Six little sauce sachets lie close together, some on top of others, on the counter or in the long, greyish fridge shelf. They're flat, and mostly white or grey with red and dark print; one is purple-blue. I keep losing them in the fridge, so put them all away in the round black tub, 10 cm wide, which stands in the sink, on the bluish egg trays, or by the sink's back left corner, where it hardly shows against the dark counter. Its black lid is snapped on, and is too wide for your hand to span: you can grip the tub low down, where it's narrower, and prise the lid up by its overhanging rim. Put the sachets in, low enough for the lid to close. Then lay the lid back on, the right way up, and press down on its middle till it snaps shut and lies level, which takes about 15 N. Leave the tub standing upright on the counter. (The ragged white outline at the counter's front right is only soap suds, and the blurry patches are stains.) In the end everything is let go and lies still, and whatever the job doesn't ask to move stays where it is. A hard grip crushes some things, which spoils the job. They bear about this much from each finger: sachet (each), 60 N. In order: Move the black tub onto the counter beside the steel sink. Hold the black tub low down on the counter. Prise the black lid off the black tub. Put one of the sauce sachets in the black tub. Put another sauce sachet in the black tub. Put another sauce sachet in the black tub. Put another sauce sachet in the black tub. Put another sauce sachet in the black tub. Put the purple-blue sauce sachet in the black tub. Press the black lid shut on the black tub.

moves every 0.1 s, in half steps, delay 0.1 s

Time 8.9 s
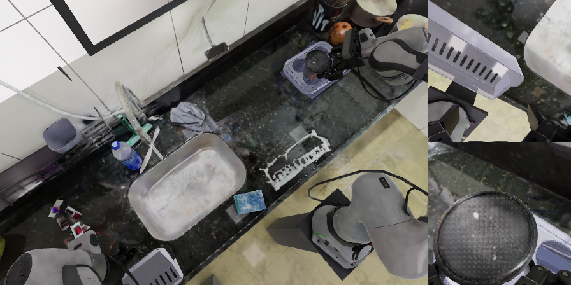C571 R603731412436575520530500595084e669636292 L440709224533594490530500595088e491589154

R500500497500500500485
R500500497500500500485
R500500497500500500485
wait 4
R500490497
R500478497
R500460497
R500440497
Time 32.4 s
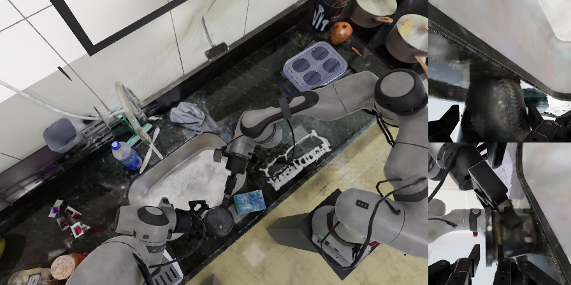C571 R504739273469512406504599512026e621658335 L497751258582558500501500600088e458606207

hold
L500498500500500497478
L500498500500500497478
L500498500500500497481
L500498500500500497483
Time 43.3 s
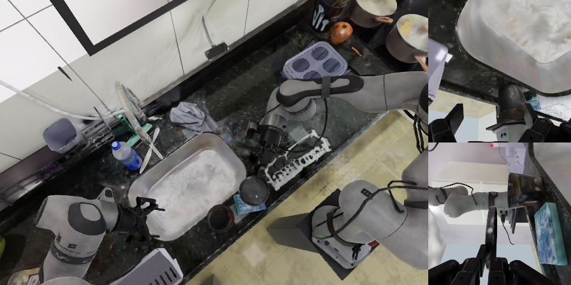C571 R535727296469503405501600503010e644652325 L450727257565576494518492598080e460595189

L406518509519520528492
L413518510516520525493
L409518509517520527500
L406518509517522527500
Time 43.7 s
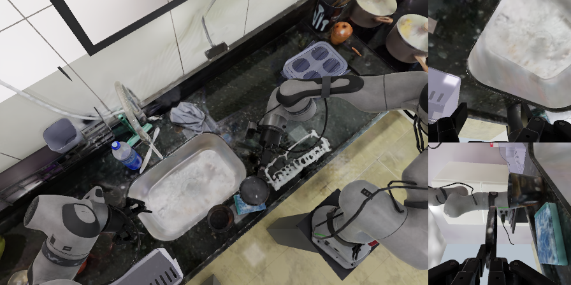C571 R535727296469503405501600503010e644652325 L438729257553585495529488595072e460595188

L413518510517520524500
L410518507516520525492
L404520508517522527492
L411520509516520525494
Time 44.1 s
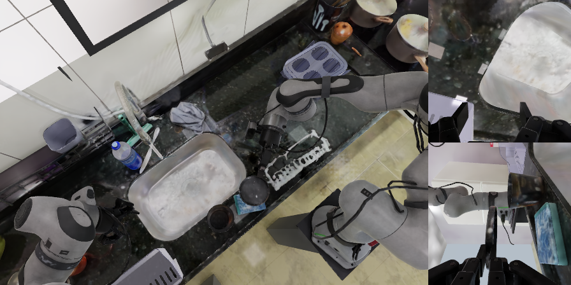C571 R535727296469503405501600503010e644652325 L425731257541591497539486591066e459595188

L410522507516520525500
L408526506514522527500
L415528504514520524500
L413532503514522524492
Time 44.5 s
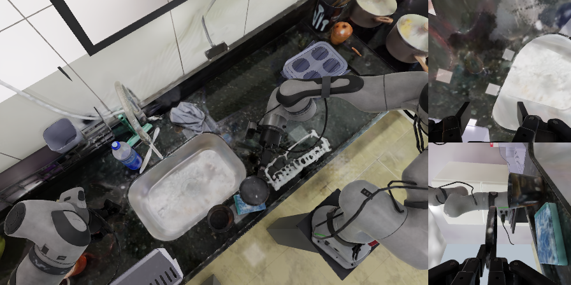C571 R535727296469503405501600503010e644652325 L411732258527596501549485586063e458596187

L409534502514522527492
L416534502511520524494
L415534501513520526500
L409534502514522527500
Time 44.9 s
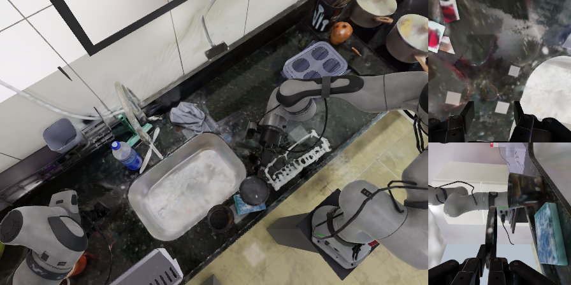C571 R535727296469503405501600503010e644652325 L398735258514599506559487580055e456596188

L418532501513520526500
L413532500513520526492
L410534500512522527492
L418532501511520524494
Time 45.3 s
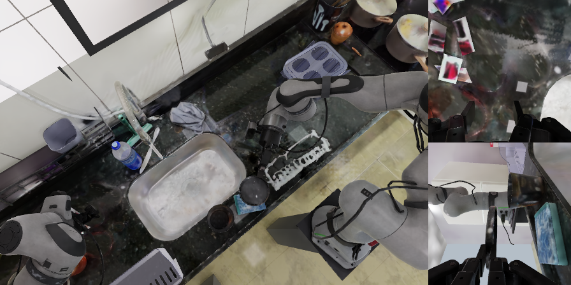C571 R535727296469503405501600503010e644652325 L386737259501599513567490573050e453598189

L413534500510522526500
L408536501512522527500
L416534502511520524500
L418540496511516519494
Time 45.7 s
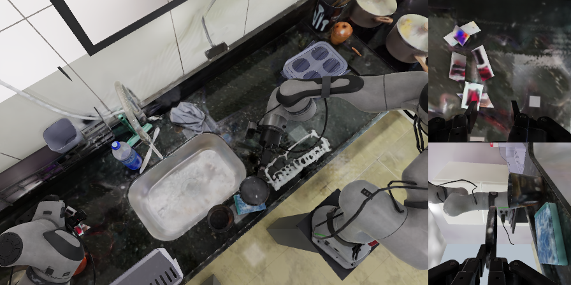C571 R535727296469503405501600503010e644652325 L373739258488598519575496566047e449600190

L421542493508512512494
L421542493508508509500
L436536500506506505500
L448540507506504502500
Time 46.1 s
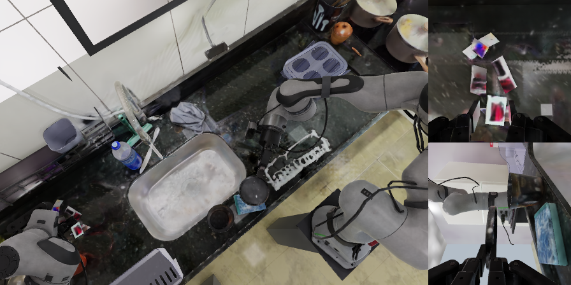C571 R535727296469503405501600503010e644652325 L362743254482596522579501561041e443603190

L460542512
L465544515
L469544514
L472540513
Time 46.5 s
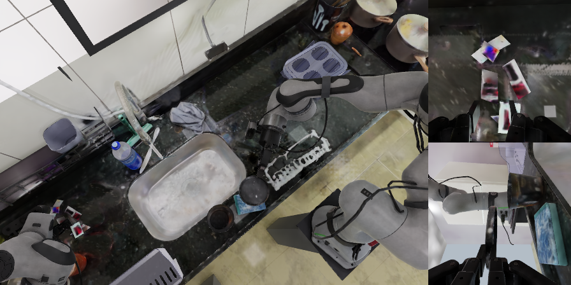C571 R535727296469503405501600503010e644652325 L357746253481596523580501560041e438606191

L474538513
L476534511
L477534513
L477532513
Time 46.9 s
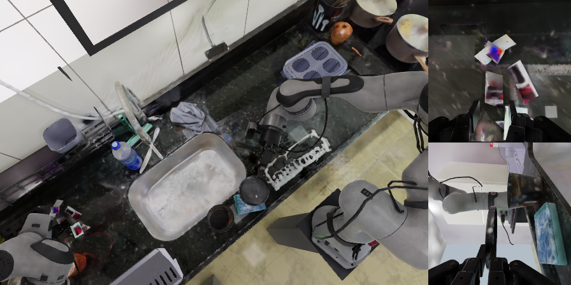C571 R535727296469504405501600503010e644652325 L355749253481596523580501560041e436609191

L480530512
L484526513
L487522513
L490518513
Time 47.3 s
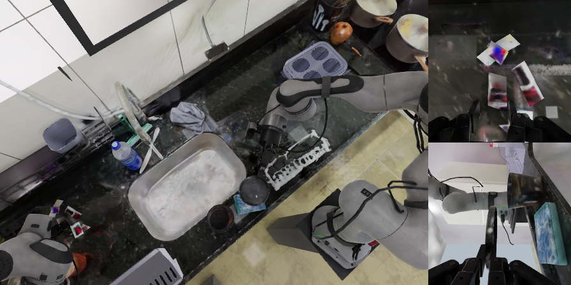C571 R535727296469504405501600503010e644652325 L353751252481596523580501560041e434610192

L492518514
L493516509
L495512506
L496508505
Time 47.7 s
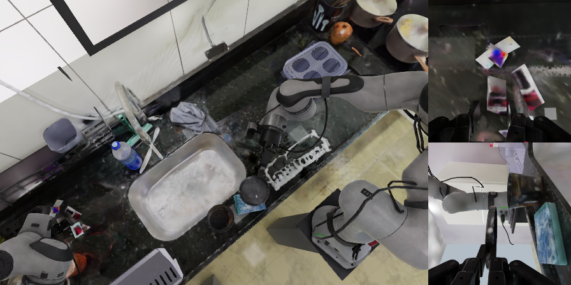C571 R535727296469504405501600503010e644652325 L352752254482595524580500560041e432611192

L499502502
hold
L501496498
L501496498
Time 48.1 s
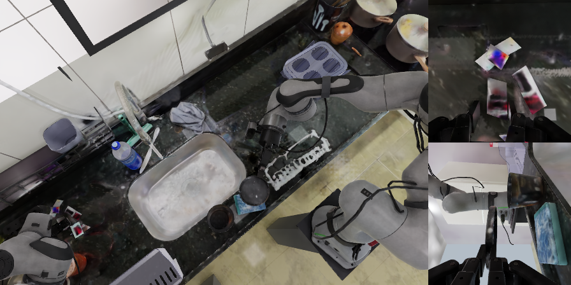C571 R535727296469504405501600503010e644652325 L352753254482595525580500560041e431613192

L502496497
L502496497
L502496497
L504496498
L504496498
L504496498
L504496498
L504496498
L504496498
L504496498
L504498498
L505500497
L505500497
L505500497
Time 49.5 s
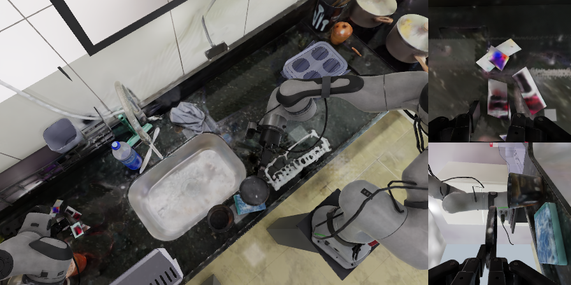C571 R535727296469504405501600503010e644652325 L352753254482595525580500560041e431612192

hold
hold
hold
hold
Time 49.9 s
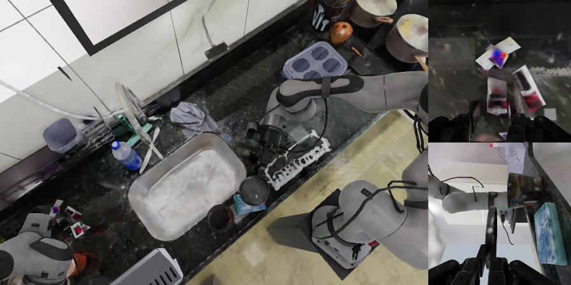C571 R535727296469504405501600503010e644652325 L352753254482595525580500560041e432612192

hold
L498510506503500502506
L497516510506502505506
L494522513509502507500
L493522509508502506500
L489526504505500504500
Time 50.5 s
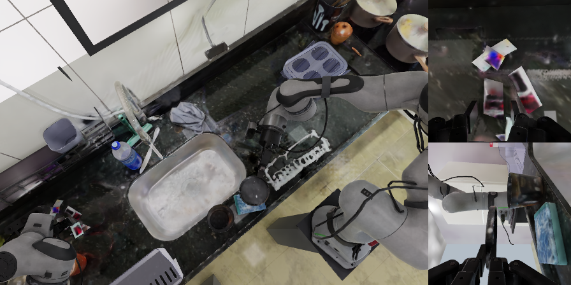C571 R535727296469504405501600503010e644652325 L353753255481594527581500559047e431612191

L486528504
L487528507
L488528508
L487528510
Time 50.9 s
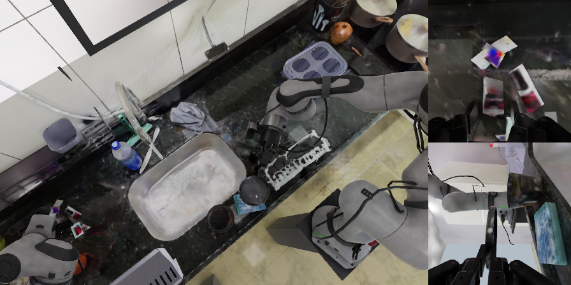C571 R535727296469504405501600503010e644652325 L353755255480594528581500559047e430613191

L485528509
L484524508
L483520509
L483516509
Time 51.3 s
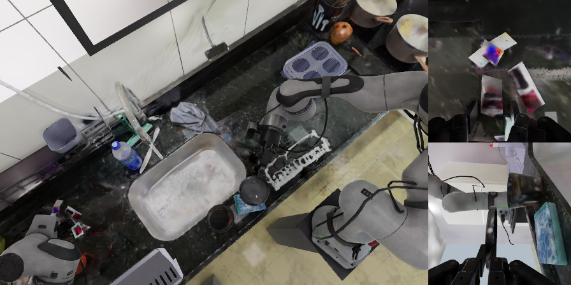C571 R535727296469504405501600503010e644652325 L354757255480594528581500559047e429614191

L481514511
L481514511
L481514511
L484514510
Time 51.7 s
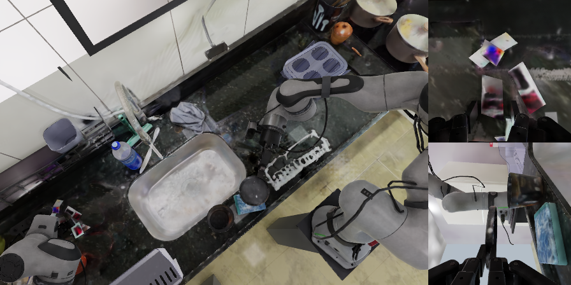C571 R535727296469504405501600503010e644652325 L353757255480594528581500559047e429614191

L488512508
L493508505
L499508502
L501508498
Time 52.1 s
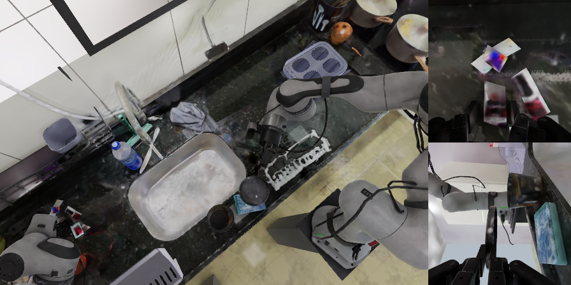C571 R535727296469504405501600503010e644652325 L351757256479593529581500559047e427616192

L504508498
L504508498
L505508497
L505502497
L505498497
L505498497498500499460
L505498497498500499460
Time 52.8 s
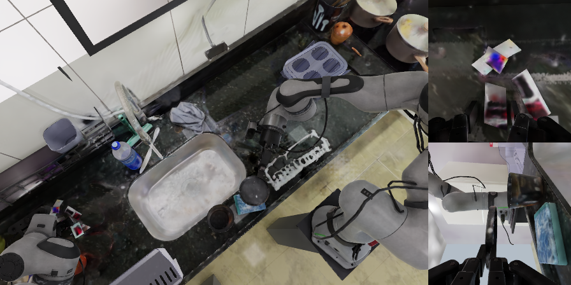C571 R535727296469504405501600503010e644652325 L351757256478593529581500559046e427616192

L505498497498500499460
L509494495498500499465
L509496492498500499471
L509496492498500499472
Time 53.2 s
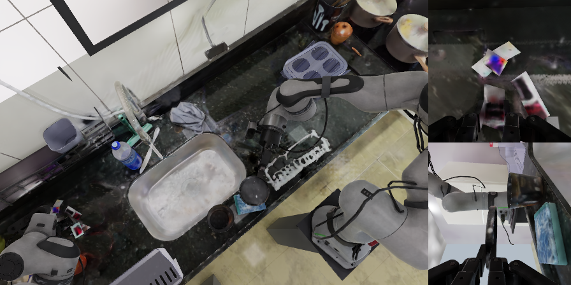C571 R535727296469504405501600503010e644652325 L351757257478593530581500559028e427616192

L509496492498500499472
L509496492
L509496492
L509496492
L509496492
L518464484
L529432477
L554418487
L577412500
L598414512
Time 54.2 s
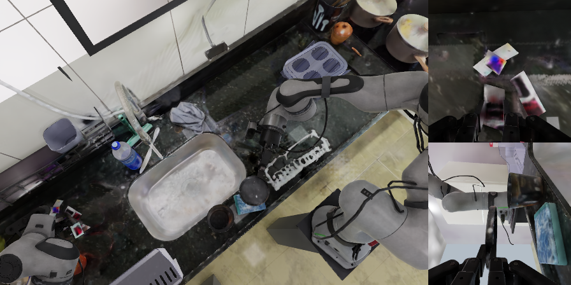C571 R535727296469504405501600503010e644652325 L352753256478593530581501559027e430613191

L585434509
L592446504497496495490
L596456495495496493490
L606460489492494494490
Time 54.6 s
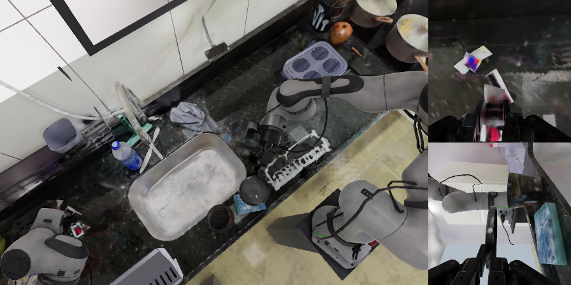C571 R535727296469504405501600503010e644652325 L363746260479593530582500557027e438606191

L585462486494494495490
L590462487494494495490
L592462484492496494490
L602462481492496494490
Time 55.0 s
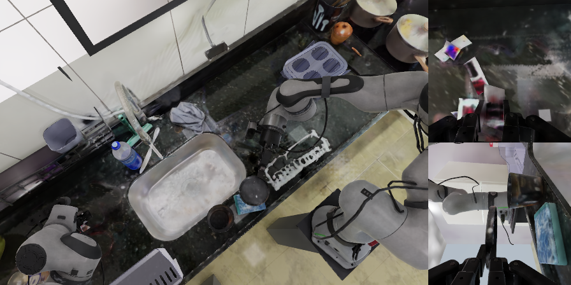C571 R535727296469504405501600503010e644652325 L375744261481594528582500557027e446602191

L586464482494496495490
L591464483494496495490
L595464481492496497490
L603464483491496495490
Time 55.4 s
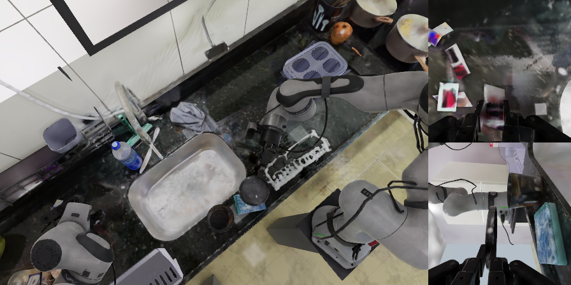C571 R535727296469504405501600503010e644652325 L387743261483595525582500557027e453599191

L588464483494496495490
L589464484494494495490
L593464482494494495490
L602464481494494495490
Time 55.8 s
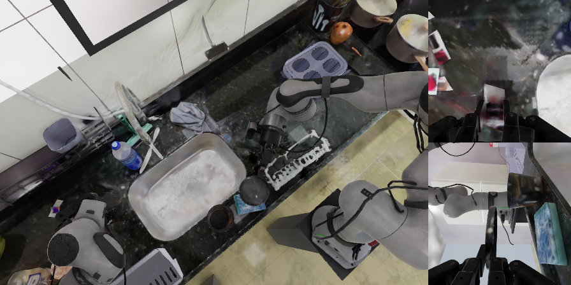C571 R535727296469504405501600503010e644652325 L399741262485596522582500557027e459596189

L585466483495496496490
L588464483495496496490
L589466481494494498490
L599466482492494497490
